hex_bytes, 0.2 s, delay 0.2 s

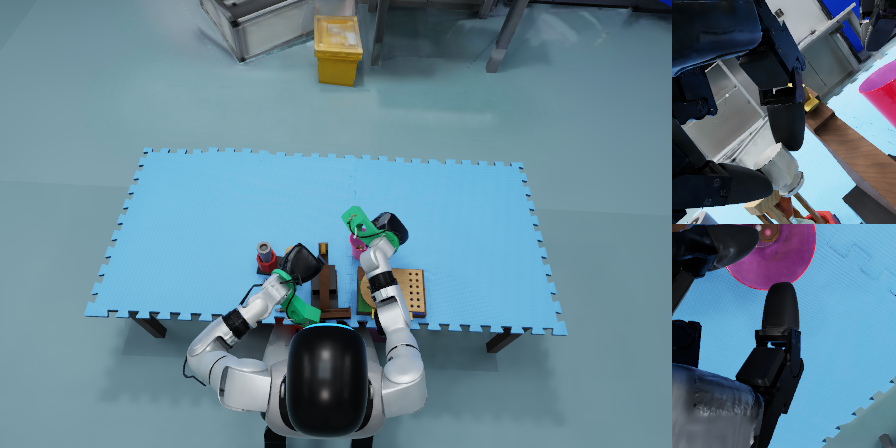R 107 977 571, -45 86 23, 42 -2 91, 25, tips 6 70 125, 3 104 119, -42 46 51. L -62 967 452, -12 91 39, -85 11 -51, 22, tips -5 -75 127, -6 -104 123, -46 -48 60. Camera 1105, 2 85 52, 100 -2 0

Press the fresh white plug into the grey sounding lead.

800800800800800800AB18008008008008008008008008006D6860817800803801FFF800800800800800800800800800
